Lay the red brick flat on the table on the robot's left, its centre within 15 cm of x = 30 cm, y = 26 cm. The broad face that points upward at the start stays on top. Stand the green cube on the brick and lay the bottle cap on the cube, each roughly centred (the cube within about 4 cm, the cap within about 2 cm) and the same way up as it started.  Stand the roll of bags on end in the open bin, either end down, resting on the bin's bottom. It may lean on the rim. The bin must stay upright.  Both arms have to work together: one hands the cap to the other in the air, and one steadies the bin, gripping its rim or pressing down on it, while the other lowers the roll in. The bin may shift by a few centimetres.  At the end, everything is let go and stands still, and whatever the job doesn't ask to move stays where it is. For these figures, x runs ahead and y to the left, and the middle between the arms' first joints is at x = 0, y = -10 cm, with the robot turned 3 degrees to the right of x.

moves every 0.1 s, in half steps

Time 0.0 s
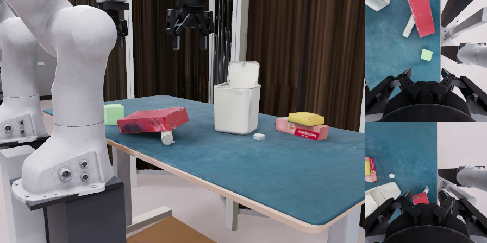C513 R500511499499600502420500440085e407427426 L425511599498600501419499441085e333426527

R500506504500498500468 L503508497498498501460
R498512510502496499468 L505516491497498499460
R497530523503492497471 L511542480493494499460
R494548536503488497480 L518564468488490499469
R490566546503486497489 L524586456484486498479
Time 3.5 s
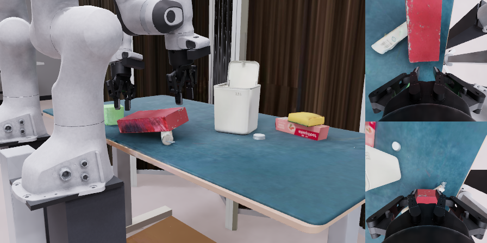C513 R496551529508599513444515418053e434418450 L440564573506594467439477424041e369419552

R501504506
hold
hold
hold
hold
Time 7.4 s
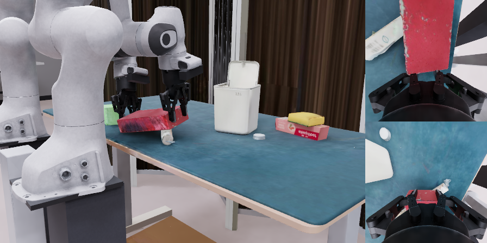C513 R491564533509599514443517420053e443420461 L444577570505595469438479424041e384423557

R466430526 L531404473
R462436524 L528406470
R460446523 L523414468
R458468523 L519434465
R458488523 L517450466
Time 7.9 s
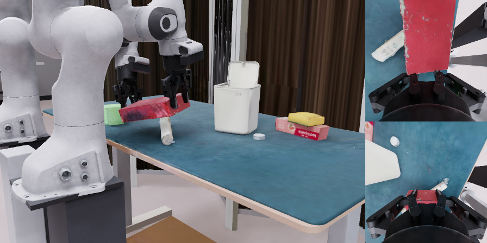C513 R492554533510598515443518420053e436418453 L446568570506595469438480424041e376420554

R456500524 L517462466
R455506522495498504500 L518468468
R456506524495498504500 L518470468
R456506524 L518470468
R456506524 L519468469
R458506523 L519468469
R453500532498498505500 L513462475
R448494541496496506500 L507456481495498502500
R435476565496492506500 L489436500495494502500
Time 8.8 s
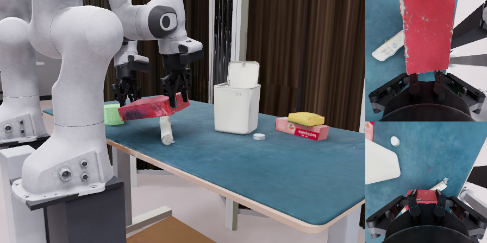C513 R492553533510599514443517420053e435418452 L445567571506595469439479424041e373420553

R422458586495488509500 L474418516494492505500
R409440609496486511500 L457398535494488505500
R400428624496484511500 L444382545494484507500
R411446600496486511500 L461402526497488503500
R412458592495488509500 L464412523499488503500
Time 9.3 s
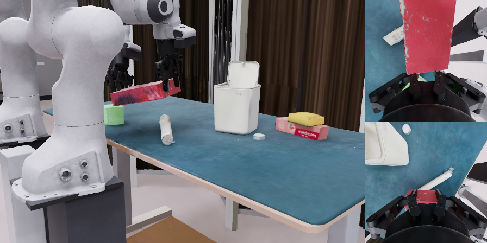C513 R486543547506599514449516416053e434418452 L436556580504594467444474421041e361418550

R412470586494488511500 L466424518499488503500
R408474592494488511500 L462428524498488505500
R399482603494488511500 L456434533498486505500
R396492611492486512500 L453440541498486505500
R396500615493486514500 L452446544498486505500
